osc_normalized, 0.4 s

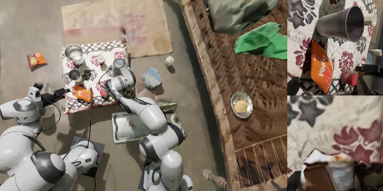R 508 184 161, -19 -6 -98, 31 -95 -1, 85. L 346 477 271, 56 -50 -66, 50 -44 75, 88. Camera 289 115 1386, 17 -10 -98, 28 -95 15

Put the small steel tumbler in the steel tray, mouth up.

[0.002, 0.002, 0.005, -0.004, -0.001, 0.002, -0.94, 0.000, 0.000, 0.000, 0.000, 0.000, 0.000, -1.00]
